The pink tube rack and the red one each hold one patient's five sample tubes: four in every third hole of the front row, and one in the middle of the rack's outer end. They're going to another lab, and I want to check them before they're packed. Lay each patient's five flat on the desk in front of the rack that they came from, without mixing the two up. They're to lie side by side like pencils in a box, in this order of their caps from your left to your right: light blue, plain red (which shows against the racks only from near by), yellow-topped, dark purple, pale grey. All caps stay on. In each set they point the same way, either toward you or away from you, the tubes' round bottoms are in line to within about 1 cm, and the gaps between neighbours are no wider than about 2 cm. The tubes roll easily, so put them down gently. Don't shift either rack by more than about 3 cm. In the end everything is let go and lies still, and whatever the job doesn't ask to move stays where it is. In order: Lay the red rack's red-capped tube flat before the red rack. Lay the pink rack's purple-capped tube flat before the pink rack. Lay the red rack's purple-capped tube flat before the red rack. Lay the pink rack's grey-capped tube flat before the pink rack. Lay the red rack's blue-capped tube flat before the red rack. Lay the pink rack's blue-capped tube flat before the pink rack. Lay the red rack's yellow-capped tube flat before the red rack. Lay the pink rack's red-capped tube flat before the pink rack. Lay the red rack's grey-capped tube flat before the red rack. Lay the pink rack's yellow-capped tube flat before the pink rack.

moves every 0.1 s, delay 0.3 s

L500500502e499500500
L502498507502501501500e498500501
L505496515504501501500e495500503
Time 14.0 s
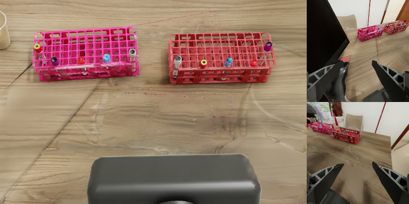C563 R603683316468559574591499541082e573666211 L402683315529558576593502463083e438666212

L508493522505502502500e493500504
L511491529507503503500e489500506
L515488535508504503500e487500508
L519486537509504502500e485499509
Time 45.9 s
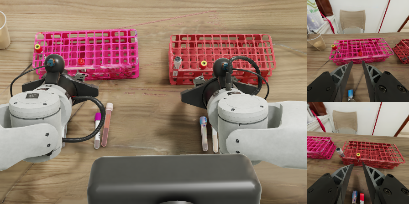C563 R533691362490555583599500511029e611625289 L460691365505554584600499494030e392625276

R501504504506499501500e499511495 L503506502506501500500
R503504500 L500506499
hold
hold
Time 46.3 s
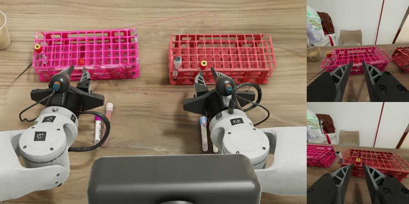C563 R534693366487537592599500514029e610631287 L462694368508535593600500491030e394632276

hold
R500503508 L500504508
R499506515 L501507516
R498506517 L503505519
R498505516 L503504517
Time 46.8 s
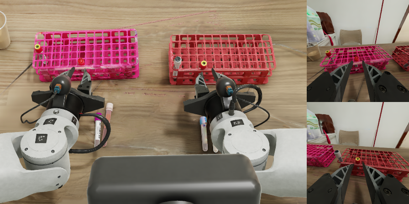C563 R534693366487537592599500514029e610632287 L462694368508536593600500491030e395632276

R499502511 L502503511
R499500507 L502501506
R499499504501500500480 L502500503500500499479
R499498503501500500480 L501499503500500499479
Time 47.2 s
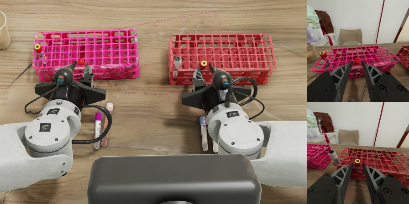C563 R533696372487537592599500514029e607633289 L462697375508536593600500491030e397634279

R500498502501500500489 L500499502500500500489
R500498502501500500494 L500498501
R500491501501500500494 L501491500
R500484499500500500494 L501484499
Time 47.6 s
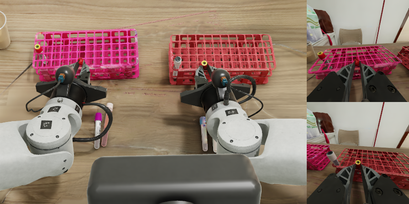C563 R533696373487536592599500514015e607633289 L462697376508536593600500491014e397634280

R500472498 L500472497501499500505
R500463497 L499464496
R499458496e511489489 L500459496
R499458496e511490488 L499458496
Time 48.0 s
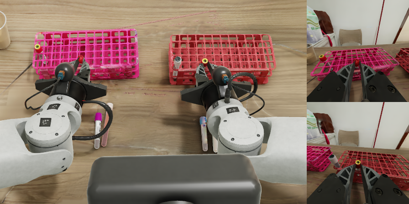C563 R533691372487537592599500514015e609631288 L462692375508536593600500492014e396632279

R501469492496501500490 L499467493496500500500
R503478489491501500490 L498477490491500501500e492488491
R506488484482502499490 L497488484482498502500e494489494
R510497479475503498490 L496499477474497502500
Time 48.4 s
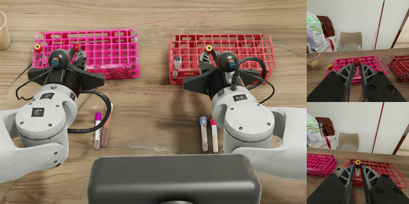C563 R534677369488540591599499513015e613626285 L463678372508540591600500492014e392626276

R510510477472503498490 L498510476471498502500
R512525475468504498490 L496523475469498503500
R513538475467504499490 L496536474468498502500
R513544476468505499490 L496544474467497502500
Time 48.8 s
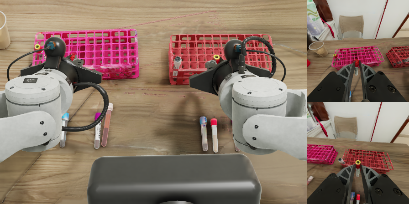C563 R538679359494571570600500509015e614620285 L461680361504571570600500495014e392623277

R514543476469505499490e489509514 L496541476469497502500
R512538478471504499490e488508515 L498536477471498502500
R510525484479503500490 L498523484479498501500
R508514490486502500490 L499513490486499501500
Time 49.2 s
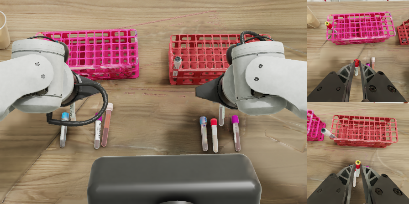C563 R543697347499596528600500504015e612620290 L460698349501596528600499499014e395623284

R504505497493502500490 L499505496493500501500
hold
hold
hold
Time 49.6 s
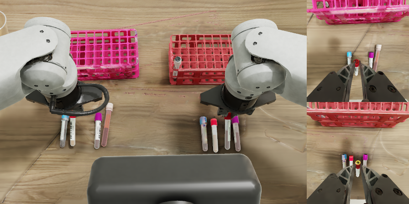C563 R546704342500600505600500500015e609621293 L459704343500600505600500501014e399625289

hold
R500506499 L500506500
R500513498 L499513500500499500500
R500519501 L500518502
R500520504 L500519505
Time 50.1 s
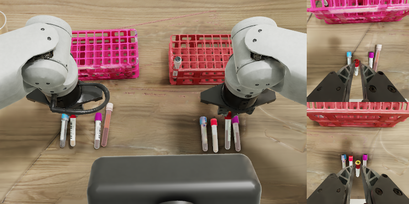C563 R546705342500600505600499500015e608622294 L459705344500600506600500501014e400626290

R500519503 L501517504e504500505
R500517500e496501505 L501516501e503498505
R500513498e497499504 L499510502
R501509499 L499506501
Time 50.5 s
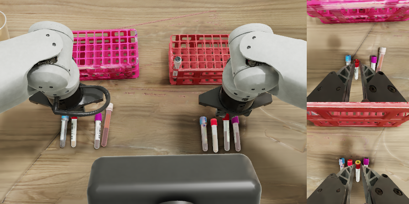C563 R546711344500600506600500500015e607624294 L459712345500600505600499501014e401627291

R501505499500500499514 L500504501500500500514
R501504499500500500505 L500503500500500500507
R501502499
hold
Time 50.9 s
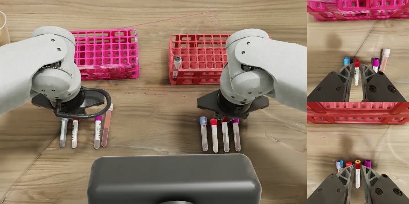C563 R546715344501600505600499500017e606624295 L459715346500600505600500501018e402627292

hold
hold
hold
R500492500 L500491499
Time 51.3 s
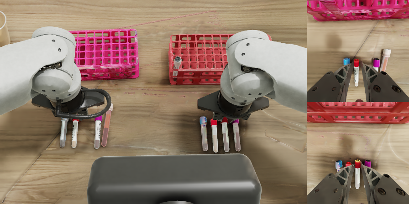C563 R546715344500600505600500500019e606624295 L459715346500600505600500501021e402627292

R500482500 L500482499
R495465506506499500500 L497471508506499500500
R491455509511498499500 L494465513512498500500
R482456514520497500510 L487465521521498500509
R477460518528495501510 L482469527527497500509
R471469517532494501506 L478477528531496500505
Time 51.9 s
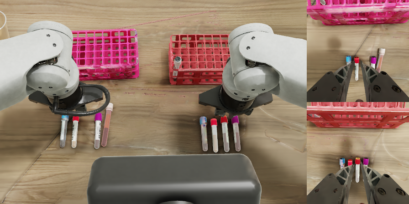C563 R545703345501599512600499501019e608621294 L458705347500599513600500503021e399624288

R469475518534494502500 L476482529534496500500
R468488514532493502500 L475491525533496502500
R469494514532493503500 L475498525532496503500
R470502511529494503500 L479505522529497502500
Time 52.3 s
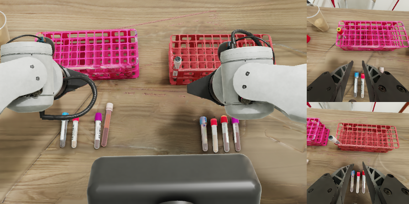C563 R535688355497582557600499507029e609622292 L450693362496582558600499508029e392622278

R474507509526495503500 L479508520527497503500
R482509507519496502500 L485509514519498503500
R489510504512497501500 L491511509511498502500
R494505503506499501500 L496505505506499501500
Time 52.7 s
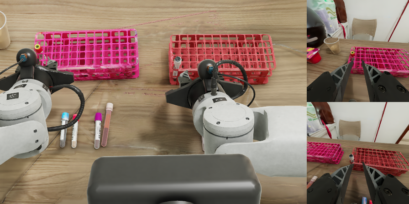C563 R522684363486545588599500515029e606629292 L440690374489545589599499513029e391625273

R498504500e498507497 L499504500
Re500505497
hold
hold
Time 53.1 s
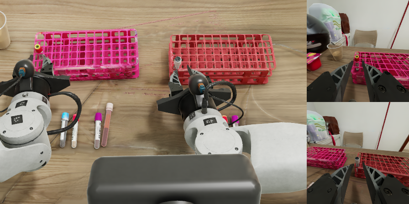C563 R519687364484536592598500518029e603634293 L437693376487536593599500514029e392629274

hold
R499503508 L499502509
R497506517 L499506518
R497506519 L499505521
R497504517 L499504518
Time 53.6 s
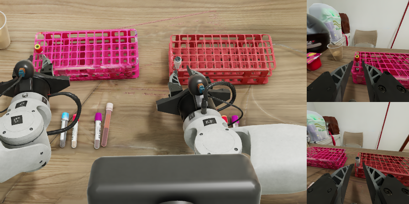C563 R519688365484536592598500518029e602636293 L437694377487536592599500514029e393629275

R498503511 L499502512
R499501507 L500501507
R499500504500500500479 L501500504500500499480
R499499502500500500479 L501500503500500499480
